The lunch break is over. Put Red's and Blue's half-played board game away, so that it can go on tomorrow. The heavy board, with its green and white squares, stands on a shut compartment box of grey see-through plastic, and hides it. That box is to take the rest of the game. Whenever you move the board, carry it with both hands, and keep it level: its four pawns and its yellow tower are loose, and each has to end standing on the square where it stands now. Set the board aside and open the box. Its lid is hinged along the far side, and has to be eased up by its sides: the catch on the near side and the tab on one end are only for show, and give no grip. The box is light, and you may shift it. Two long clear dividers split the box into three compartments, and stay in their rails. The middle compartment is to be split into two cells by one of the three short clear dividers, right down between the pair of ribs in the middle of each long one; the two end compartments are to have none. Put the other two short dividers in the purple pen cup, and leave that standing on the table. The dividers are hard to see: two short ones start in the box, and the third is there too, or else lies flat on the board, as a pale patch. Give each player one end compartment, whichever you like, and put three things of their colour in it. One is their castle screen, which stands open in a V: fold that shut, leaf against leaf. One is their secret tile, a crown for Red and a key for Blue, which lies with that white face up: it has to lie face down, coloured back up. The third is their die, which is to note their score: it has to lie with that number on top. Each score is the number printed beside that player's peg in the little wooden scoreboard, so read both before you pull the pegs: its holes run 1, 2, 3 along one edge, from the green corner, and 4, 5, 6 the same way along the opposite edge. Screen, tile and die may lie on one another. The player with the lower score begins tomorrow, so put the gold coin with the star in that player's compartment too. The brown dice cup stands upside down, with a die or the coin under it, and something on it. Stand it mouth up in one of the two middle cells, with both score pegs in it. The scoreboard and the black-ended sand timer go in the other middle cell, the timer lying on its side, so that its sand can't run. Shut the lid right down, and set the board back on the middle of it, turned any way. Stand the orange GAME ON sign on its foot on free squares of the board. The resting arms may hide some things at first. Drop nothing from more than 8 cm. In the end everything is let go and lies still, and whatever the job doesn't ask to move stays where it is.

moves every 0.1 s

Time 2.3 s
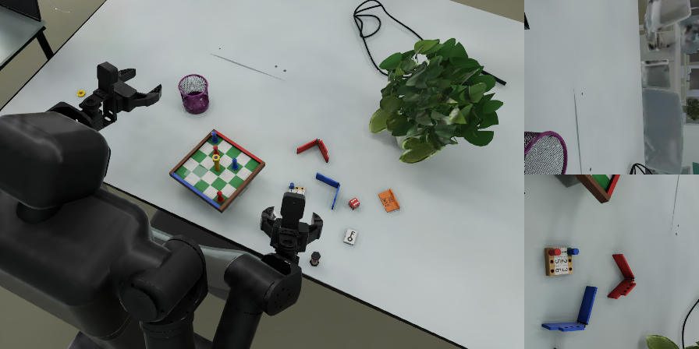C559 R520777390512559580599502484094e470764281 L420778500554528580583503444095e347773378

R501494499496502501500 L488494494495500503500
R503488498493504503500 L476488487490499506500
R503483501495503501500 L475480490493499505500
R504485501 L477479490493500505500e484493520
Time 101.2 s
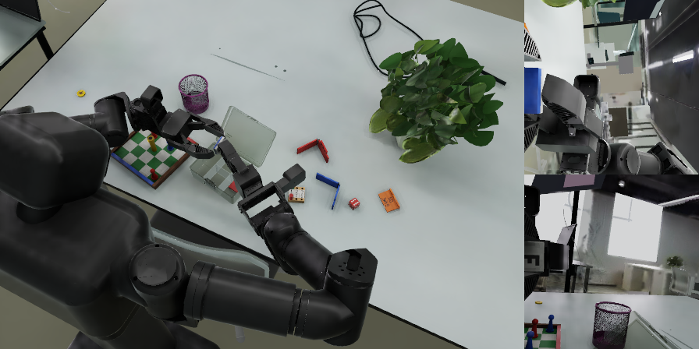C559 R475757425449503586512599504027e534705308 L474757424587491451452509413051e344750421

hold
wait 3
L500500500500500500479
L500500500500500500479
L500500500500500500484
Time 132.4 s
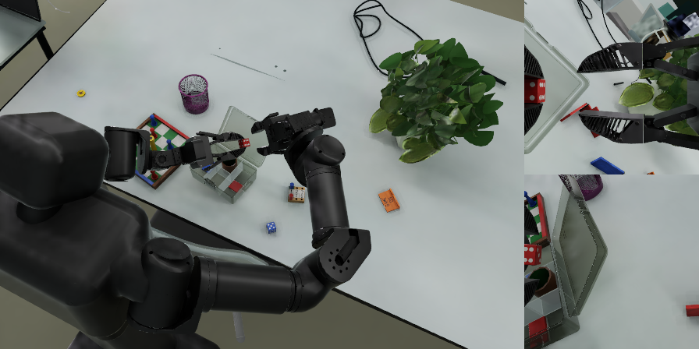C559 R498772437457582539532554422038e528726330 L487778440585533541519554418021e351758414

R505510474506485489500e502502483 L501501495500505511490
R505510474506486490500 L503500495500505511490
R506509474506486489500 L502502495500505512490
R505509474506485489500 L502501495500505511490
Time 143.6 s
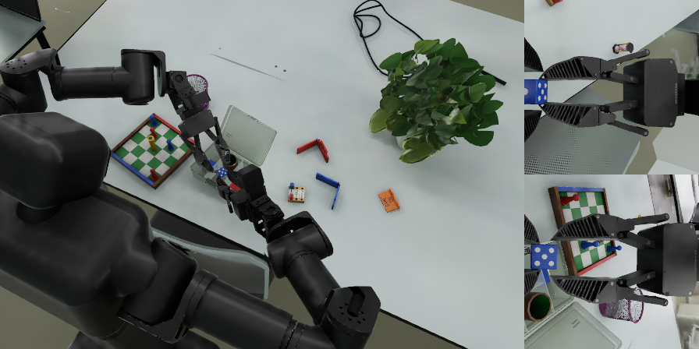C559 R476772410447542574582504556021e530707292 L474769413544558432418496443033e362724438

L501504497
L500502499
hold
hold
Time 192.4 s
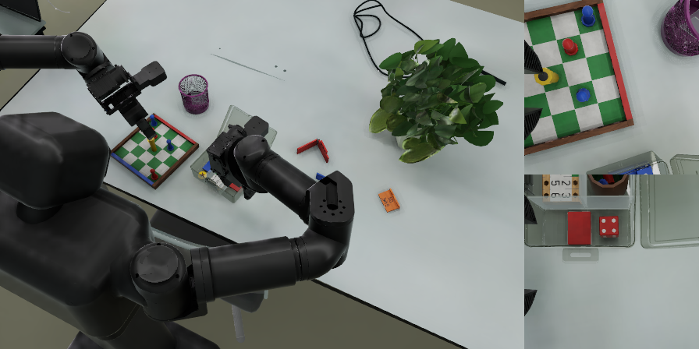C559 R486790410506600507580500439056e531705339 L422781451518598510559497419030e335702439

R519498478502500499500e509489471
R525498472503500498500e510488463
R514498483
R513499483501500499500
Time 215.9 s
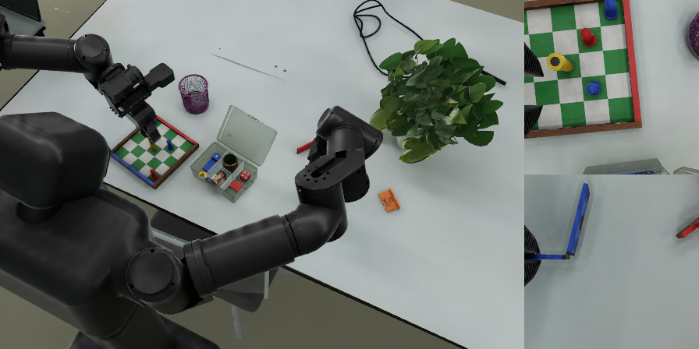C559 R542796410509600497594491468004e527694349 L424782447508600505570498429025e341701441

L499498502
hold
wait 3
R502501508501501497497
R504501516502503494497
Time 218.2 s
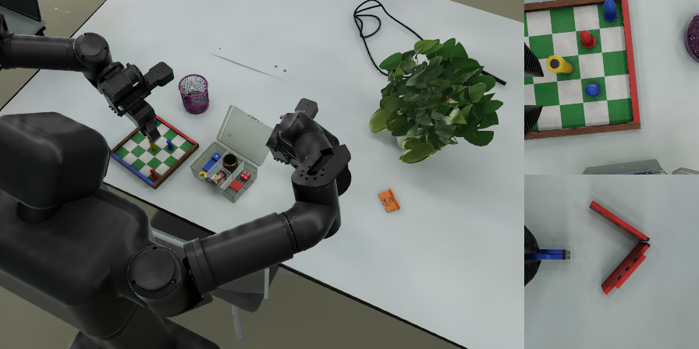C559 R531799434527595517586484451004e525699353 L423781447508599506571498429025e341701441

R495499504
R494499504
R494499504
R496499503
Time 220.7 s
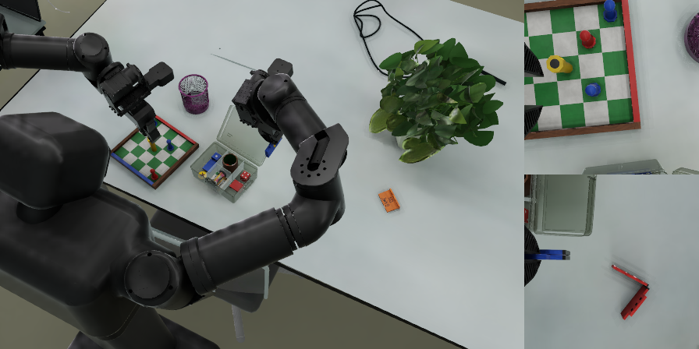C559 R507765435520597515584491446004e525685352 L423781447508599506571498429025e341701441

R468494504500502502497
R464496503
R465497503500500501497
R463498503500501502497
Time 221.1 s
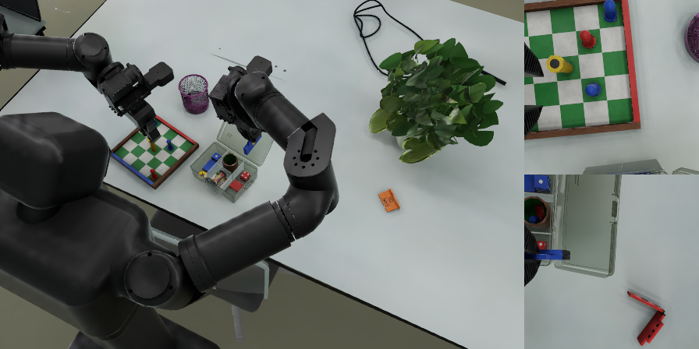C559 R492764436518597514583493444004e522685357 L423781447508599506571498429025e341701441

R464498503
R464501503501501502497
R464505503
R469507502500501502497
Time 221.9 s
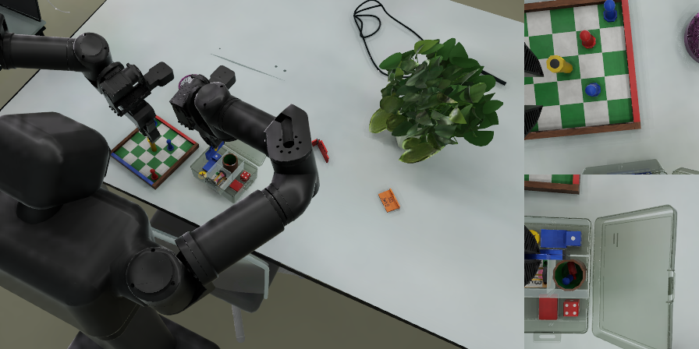C559 R468774437512598513581498442004e515692367 L423781447508599506571498429025e341701441

R491510502
R492512503501501501497
R492513501e498516503
R495510501e499515502
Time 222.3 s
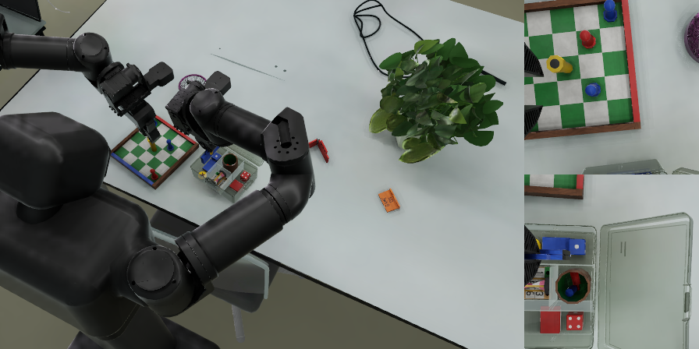C559 R465779438511598514581499441004e514696369 L423781447508599506571498429025e341701441

R494507501
R495505502
R496504503
R497504502500501501497
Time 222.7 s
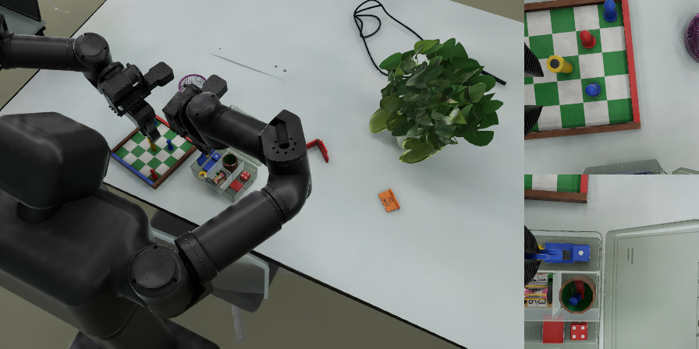C559 R463782438511599513581499441004e513699370 L423781447508599506571498429025e341701441

R499504502
R499504502
R498503502e499508501
R499501501e500507500
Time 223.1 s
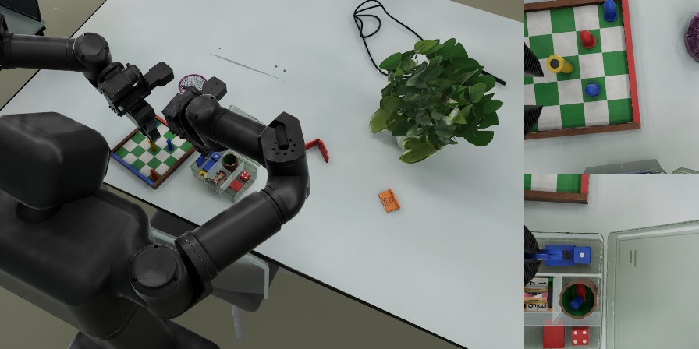C559 R462784438510599513581499441004e513701370 L423781447508599506571498429025e341701441

hold
R502497503
R502498502
R502498502
R502498502
R502498502
R502498502
R502498502
R501498501
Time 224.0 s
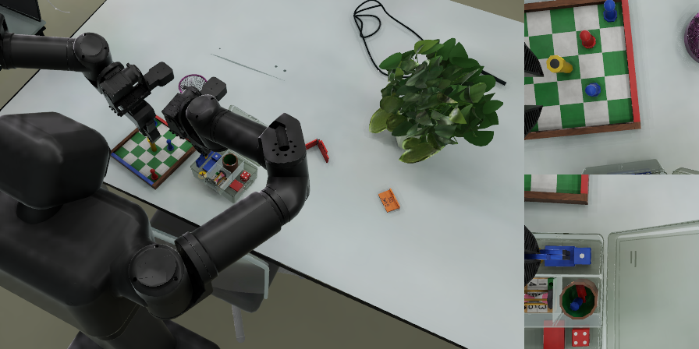C559 R462783438510599513580500440004e513702370 L423781447508599506571498429025e341701441

hold
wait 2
R500510501
R499519501
R499523498
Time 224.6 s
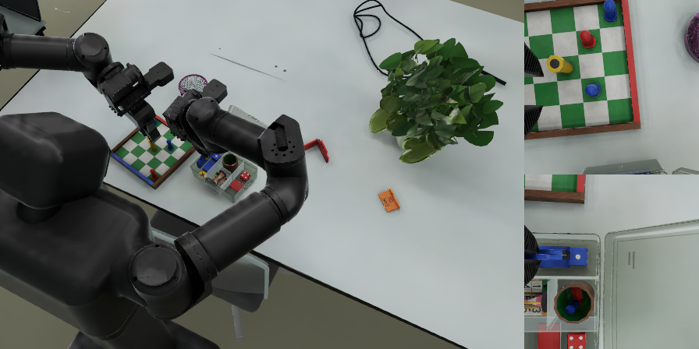C559 R462787439510598514580500441004e512703370 L423781447508599506571498429025e341701441

R499515498
R499511499
R499511500
R499512499
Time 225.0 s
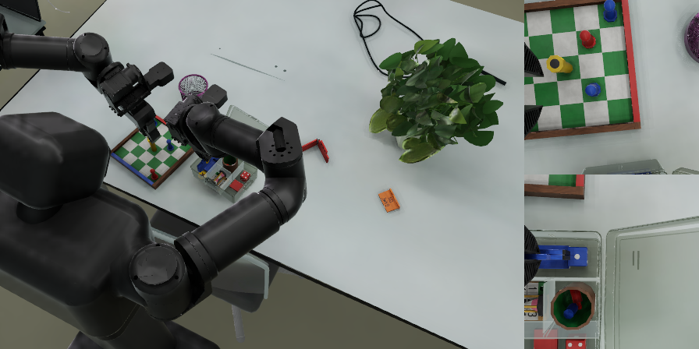C559 R462792439510599514580500440004e511705371 L423781447508599506571498429025e341701441

R500510499
R499509499
R500508499
R499508499
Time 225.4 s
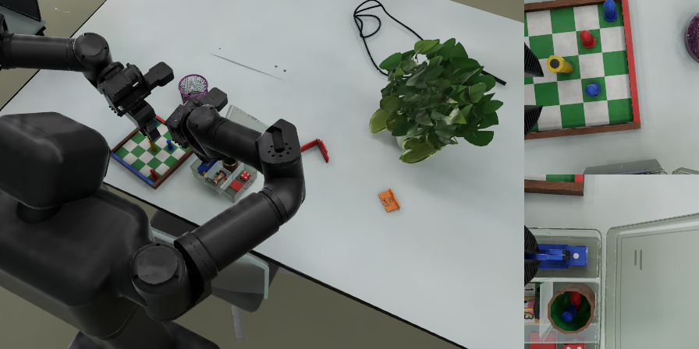C559 R462794439510598514580500440004e511707371 L423781447508599506571498429025e341701441

R499508499
R499508498e500508498
R499508496e501508498
R499508495
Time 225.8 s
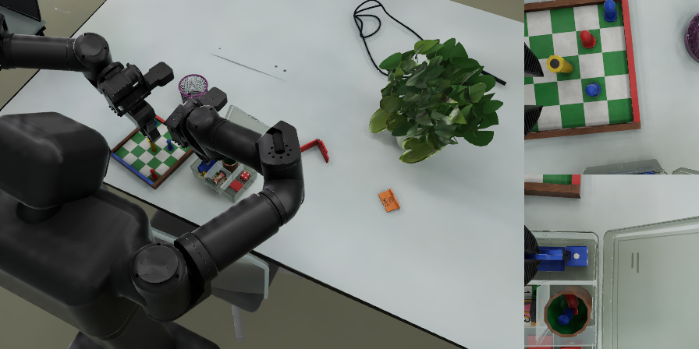C559 R462794439511598515580500440004e511708371 L423781447508599506571498429025e341701441

R500507495
R500507496
R500507496
R500507496
R500506496
R500506496
R500501496
R500496496
R499496495
R497498496
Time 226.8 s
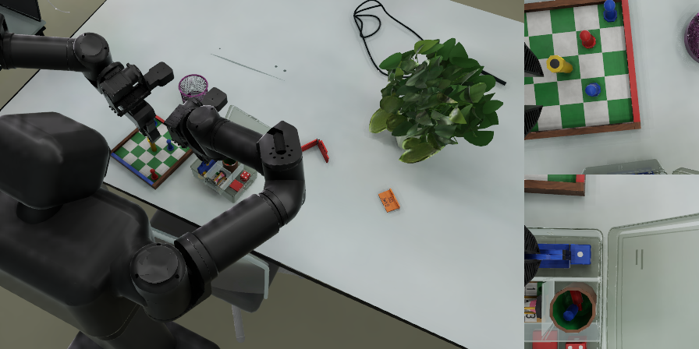C559 R461793438511599514580500440004e511707371 L423781447508599506571498429025e341701441

R497502497
R499505499
R500508499
R499508499
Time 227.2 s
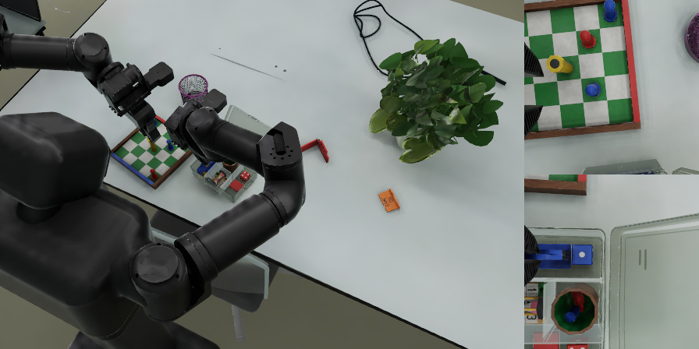C559 R461795438510599514580500440004e511708370 L423781447508599506571498429025e341701441

R499506499
R499503499
R500502499
R500502499
R499502499
R499502499
R499502499
R499502499
R500502499
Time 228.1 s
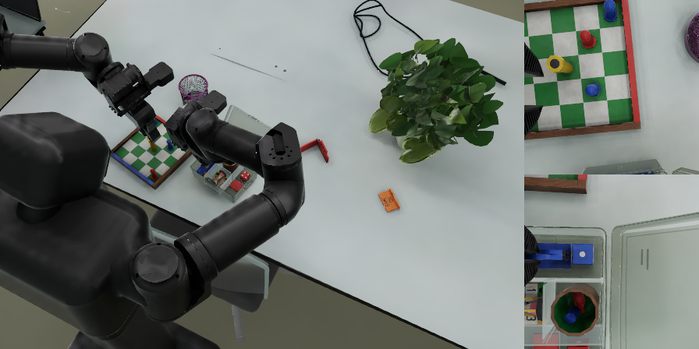C559 R461796437510599513580500440004e511708371 L423781447508599506571498429025e341701441

hold
hold
hold
R500500500500500500518
R500500500500500500518
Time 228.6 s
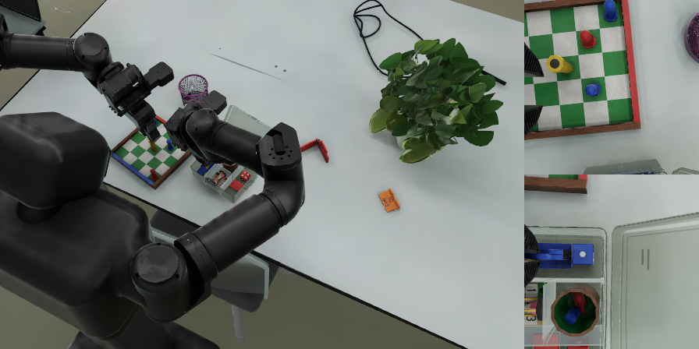C559 R461796437510599513580500440010e511708371 L423781447508599506571498429025e341701441

R500500500500500500514
R500500500500500500506
hold
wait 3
R500488500
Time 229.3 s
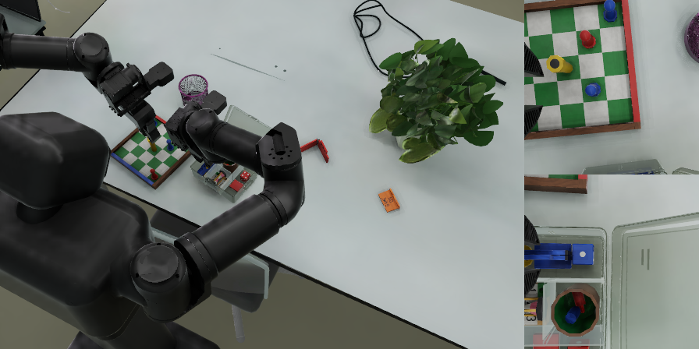C559 R461795437510599513580499440020e512708370 L423781447508599506571498429025e341701441

R500475500
R514462504502494500500
R529457505504487500500
R539456507504486500500
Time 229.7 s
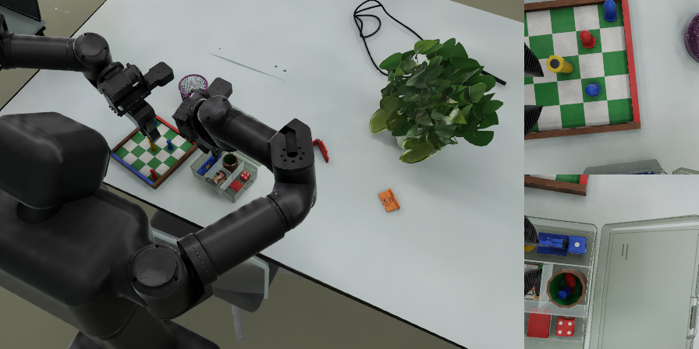C559 R468782438509598516587501451020e517700366 L423781447508599506571498429025e341701441

R538458507504486499500
R538470508503488499500
R537480508503490500500
R533487506502492500500
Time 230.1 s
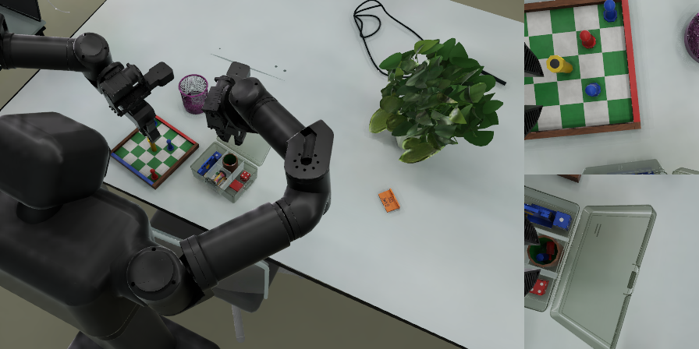C559 R483771440505598521595502468020e522693359 L423781447508599506571498429025e341701441

R534491505502492499500
R535495506502491499500
R538497506502492500500
R523497504502496500500
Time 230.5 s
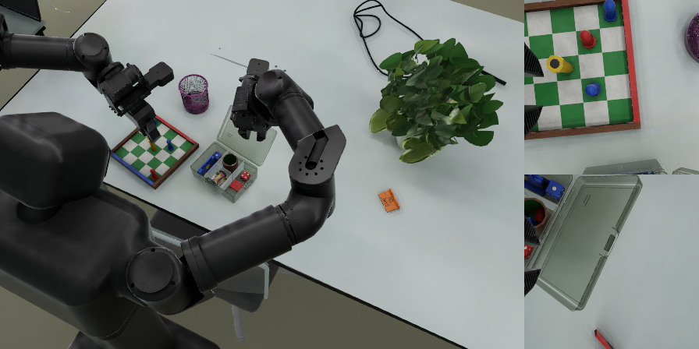C559 R496770441503597524598502479020e523692357 L423781447508599506571498429025e341701441

R523497504502495500500
R528498504502491500500
R539498505502492500500
R523498504501496500500
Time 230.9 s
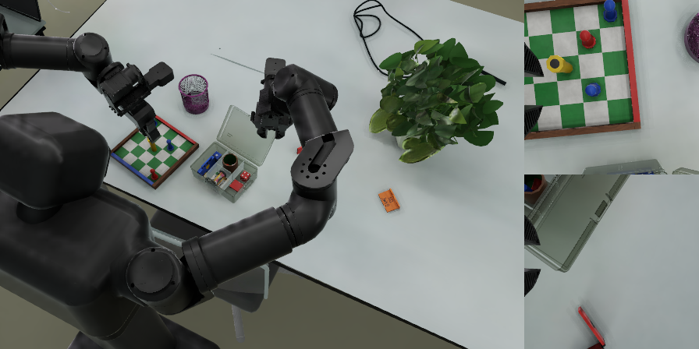C559 R508770443501596527600502491020e524691356 L423781447508599506571498429025e341701441

R522498504501496500500
R528499504502491500500
R536498505502491500500
R521498503501495500500e499492500
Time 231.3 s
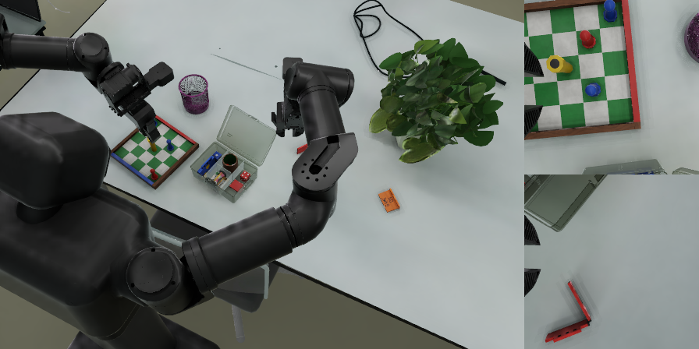C559 R519770444498596529600502502020e524691355 L423781447508599506571498429025e341701441

R520500503501495500500e499492499
R529503504502491499500
R535504503502492499500
R532510502501492500500
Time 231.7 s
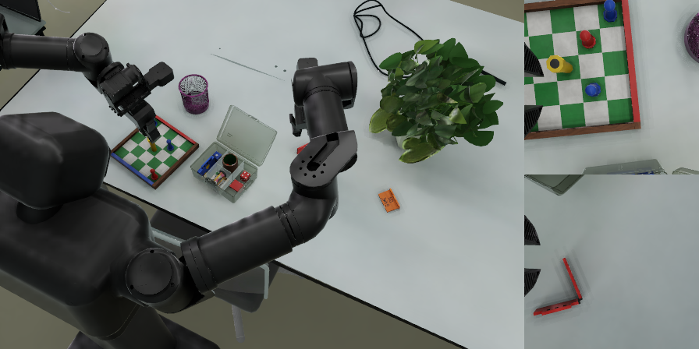C559 R530772446494595531599502514020e524689355 L423781447508599506571498429025e341701441

R532516503502491500500
R529519502501491499500
R518513499500495499500
R513511500500496499500
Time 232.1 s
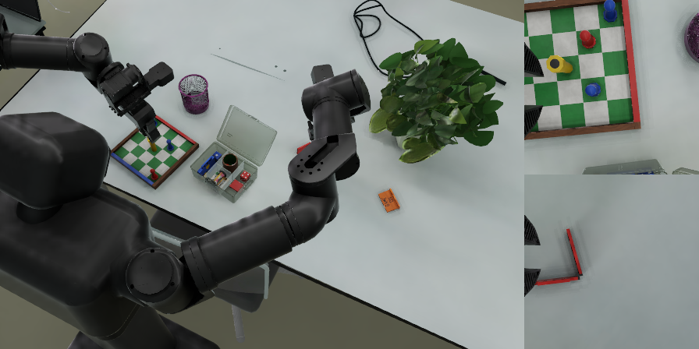C559 R540777447492595531597501525020e524692355 L423781447508599506571498429025e341701441

R512511502501495500500
R513513500501496500500
R511510500
R509508501500498500500
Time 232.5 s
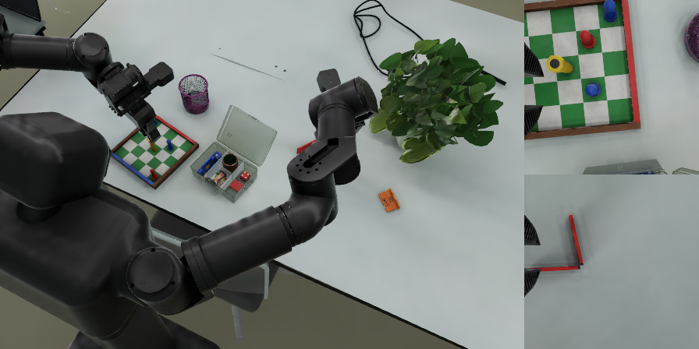C559 R544781448490594532595500530020e524694356 L423781447508599506571498429025e341701441

R507506501500497500500
R505506500
R505505500
R504505501500498500500
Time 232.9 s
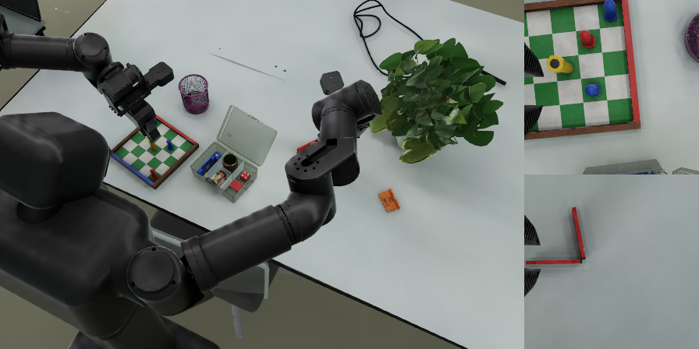C559 R546783448489594532595500532020e523695357 L423781447508599506571498429025e341701441

R505504501
R505504500501499500500
R502502500
hold
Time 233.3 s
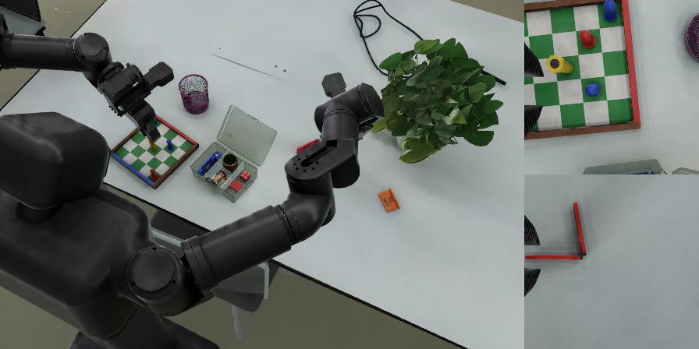C559 R548784448488594533594500534020e523697358 L423781447508599506571498429025e341701441

hold
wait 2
R498511506
R496520511
R494523512499499500500
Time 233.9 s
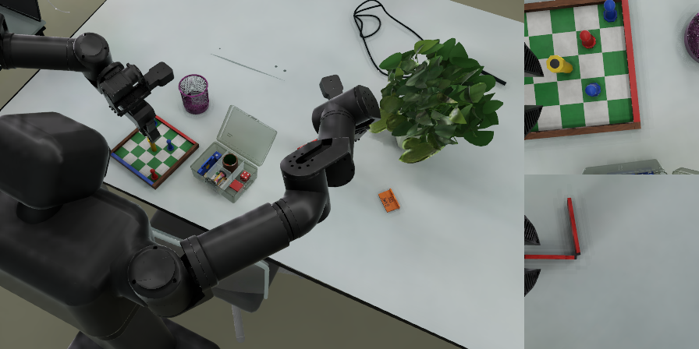C559 R547789451488594532594500534020e521700360 L423781447508599506571498429025e341701441

R497513507
R499510504
R500511503
R497512503
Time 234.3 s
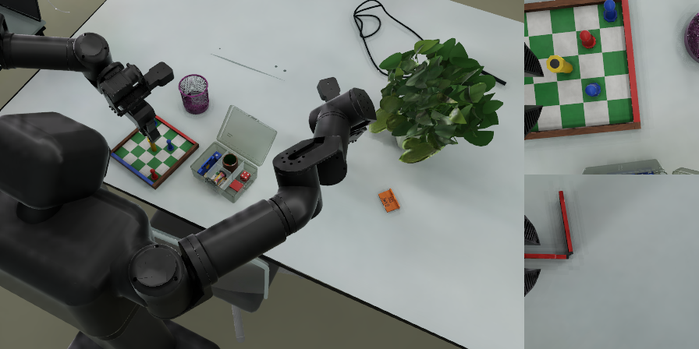C559 R546794452488594532594500534020e518703364 L423781447508599506571498429025e341701441

R498510502
R499508503
R499506503
R498506502
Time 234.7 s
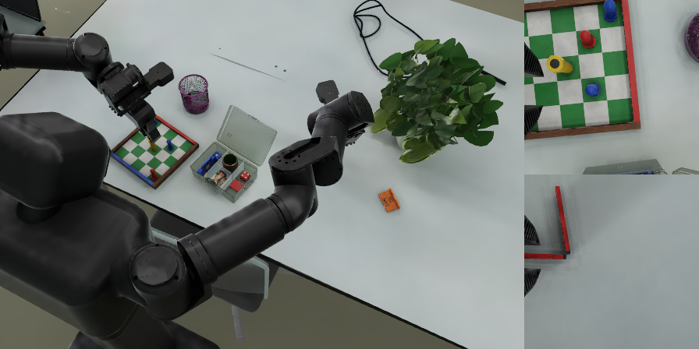C559 R546797453488594532594500534020e516706366 L423781447508599506571498429025e341701441

R499505502
R498506503
R499504502
R499502501
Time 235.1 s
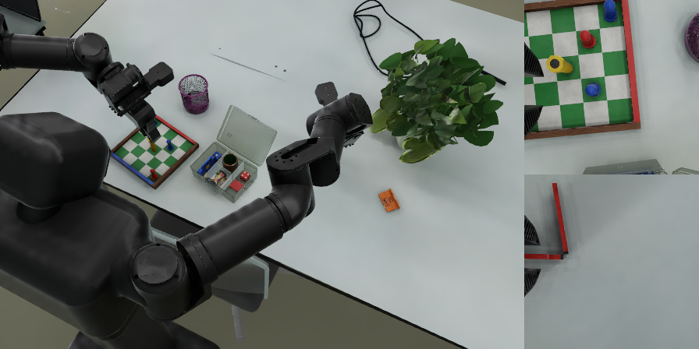C559 R546799454489594532594500534020e515708367 L423781447508599506571498429025e341701441

hold
R498499501
R498499501
hold
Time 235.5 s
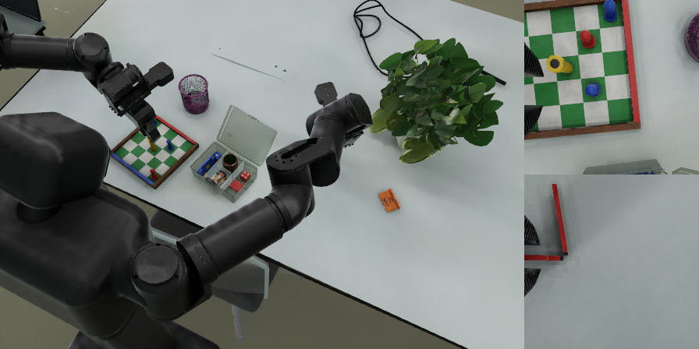C559 R545800454488594532594500535020e515708367 L423781447508599506571498429025e341701441

hold
hold
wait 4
R500500500500500500480
R500500500500500500480
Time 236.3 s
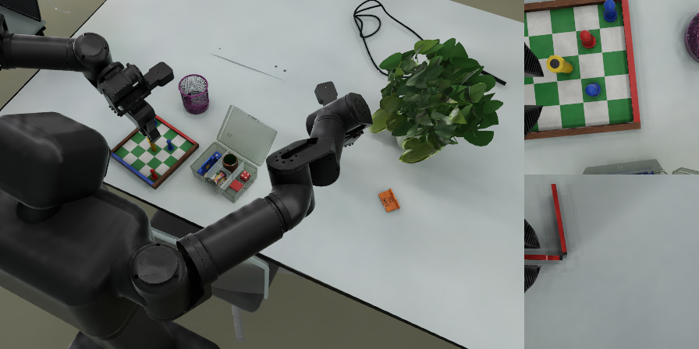C559 R545799454488594532594500535009e515708367 L423781447508599506571498429025e341701441

R500500500500500500487
hold
hold
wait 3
R499495492498500495497
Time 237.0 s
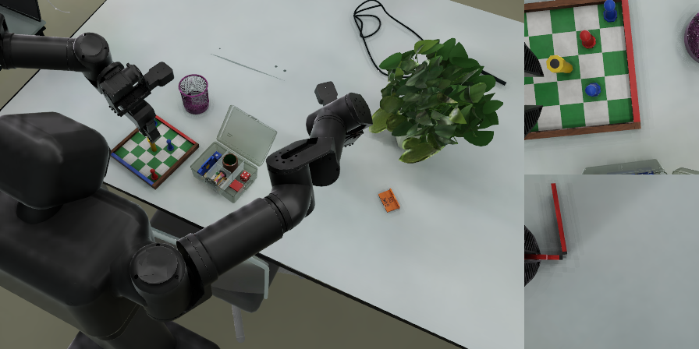C559 R546799453490594532594499534004e516706366 L423781447508599506571498429025e341701441

R498489485496500490497
R495485481495499488497
R492486482495499488497
R494492478497499494497
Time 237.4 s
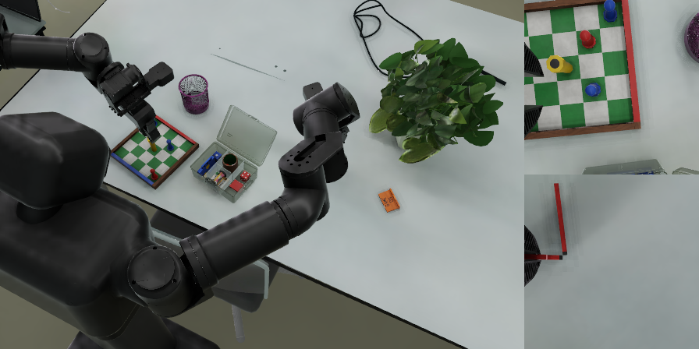C559 R545794446505596526593486534004e521698360 L423781447508599506571498429025e341701441

R497498477
R502501477
R499501483
R499501486
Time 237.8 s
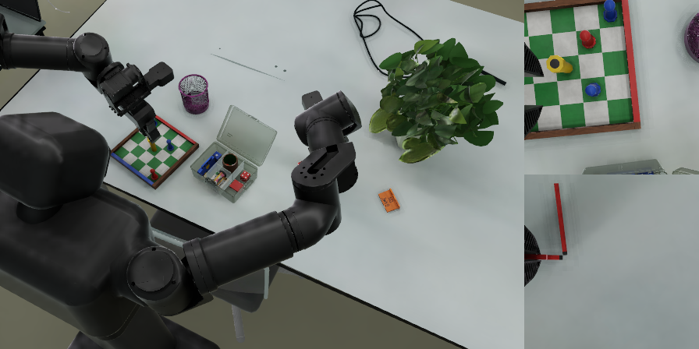C559 R545793438506597526593486534004e525696353 L423781447508599506571498429025e341701441

R501501488
R500501492
R500503495
R500505495
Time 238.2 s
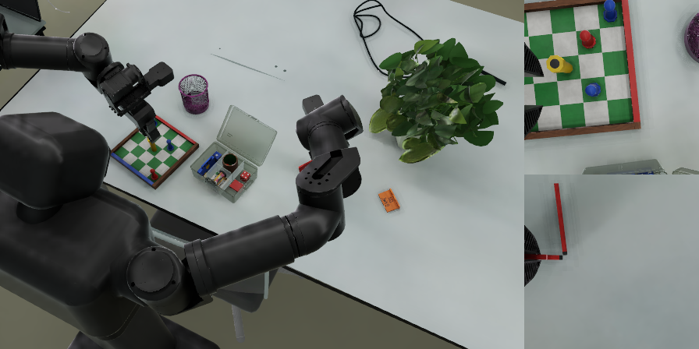C559 R545794435506597526593485534004e527696350 L423781447508599506571498429025e341701441

R500507495
R499507495
R499507495
R500506495
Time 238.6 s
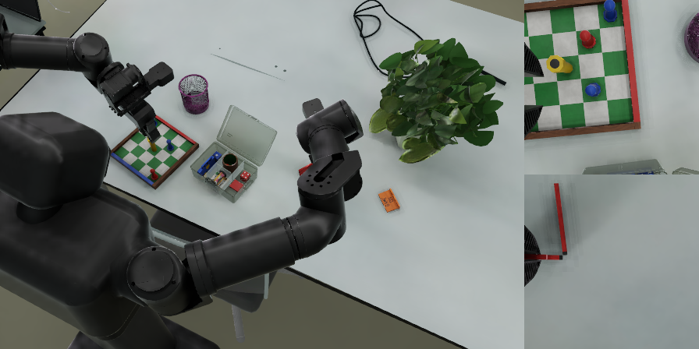C559 R545795434506597525593485534004e527696349 L423781447508599506571498429025e341701441

R500504497
R500503498
R499502499
R500502499
R500502499
R499502499
R499502499
R500502499
R500502499
R500502499
R499502499
R499502499
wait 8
R495501503503505499497
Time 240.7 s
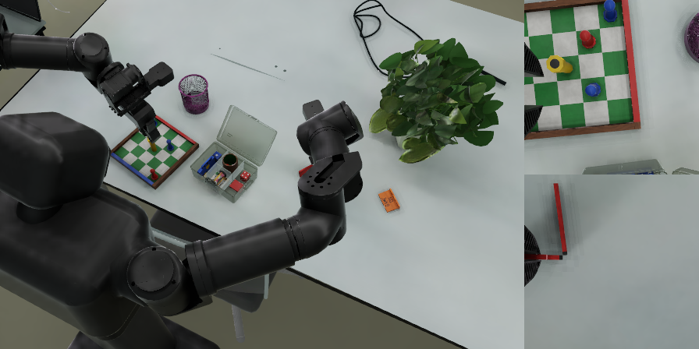C559 R545796434507596526593485533004e528697349 L423781447508599506571498429025e341701441

R490502507506511498497
R487502507506513499497
R486502507506513500497
R485502506507513501497
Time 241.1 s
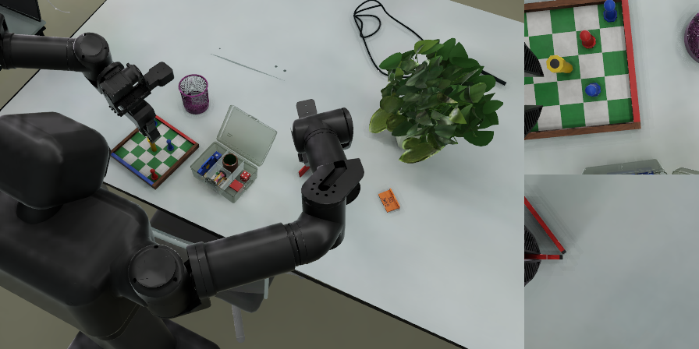C559 R540797437514593534597480513004e528701347 L423781447508599506571498429025e341701441

R484502506507513501497
R483502505507513502497
R482502505507513502497
R484502504507513502497
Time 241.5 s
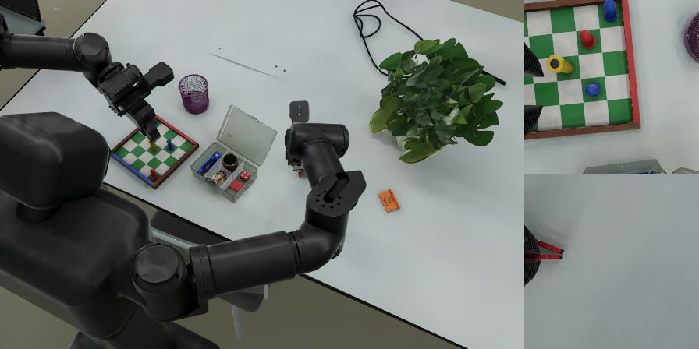C559 R533798440520590540598482492004e529706344 L423781447508599506571498429025e341701441

R484502503506512503497
R491501501504508502497
R493500500501503501497
R492500500
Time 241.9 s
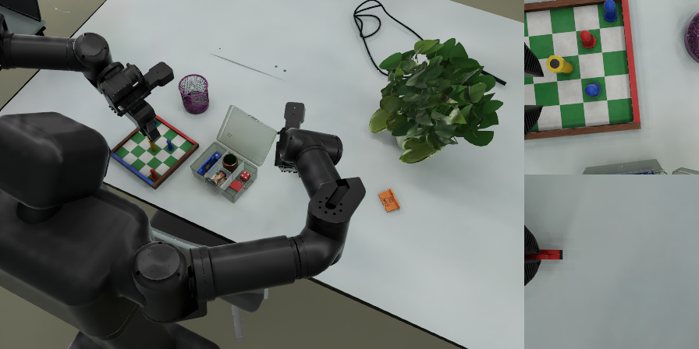C559 R529798440522588542597484482004e529708343 L423781447508599506571498429025e341701441

R491500502
R490500502
R490500502
R491500502
